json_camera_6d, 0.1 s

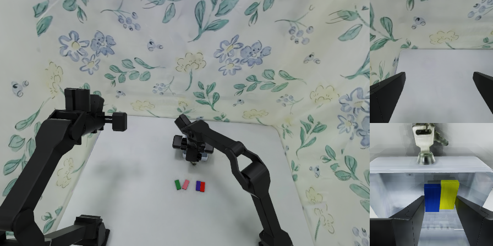R 41 124 893, 2 39 92, -99 -13 8, 35. L -283 -20 666, 4 -17 98, 100 6 -3, 86. Camera 803, 2 -63 -78
{"right": {"position": [0.041, 0.124, 0.893], "rotation": [-0.154, 0.912, -0.381, -0.988, -0.133, 0.080], "gripper": 0.035}, "left": {"position": [-0.283, -0.020, 0.666], "rotation": [0.055, -0.984, -0.172, 0.998, 0.062, -0.032], "gripper": 0.086}}

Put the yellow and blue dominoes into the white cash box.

{"right": {"position": [0.041, 0.129, 0.900], "rotation": [-0.152, 0.911, -0.382, -0.988, -0.133, 0.077], "gripper": 0.030}, "left": {"position": [-0.283, -0.020, 0.666], "rotation": [0.055, -0.984, -0.171, 0.998, 0.061, -0.031], "gripper": 0.086}}
